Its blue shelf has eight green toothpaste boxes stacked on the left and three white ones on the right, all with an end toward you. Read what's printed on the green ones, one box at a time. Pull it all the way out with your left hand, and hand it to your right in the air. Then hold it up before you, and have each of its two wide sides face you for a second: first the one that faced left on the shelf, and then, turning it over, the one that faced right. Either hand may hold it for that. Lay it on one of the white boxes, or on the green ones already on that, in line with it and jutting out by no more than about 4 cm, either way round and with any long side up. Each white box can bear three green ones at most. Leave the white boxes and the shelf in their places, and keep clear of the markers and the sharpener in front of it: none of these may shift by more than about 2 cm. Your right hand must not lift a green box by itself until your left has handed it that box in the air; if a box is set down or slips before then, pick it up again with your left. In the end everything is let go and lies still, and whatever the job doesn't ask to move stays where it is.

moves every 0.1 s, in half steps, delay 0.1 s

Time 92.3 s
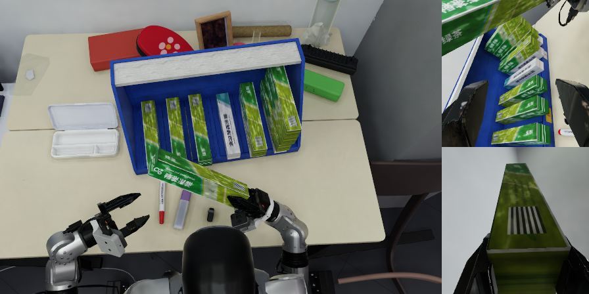C566 R510690307420444523508452413034e552736260 L465696300583518553521578442059e429706235

R495498493
R497500495
hold
hold
hold
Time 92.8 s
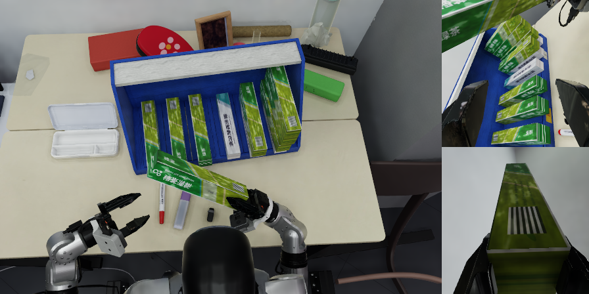C566 R509690306420444522509452413035e553736260 L465696300583518553521578441059e429706235

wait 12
R500500500465476508490
R500500500432450517490
R501496498409432526490
R505494497405428528490
R505494494403426530490
R504492495402426531490
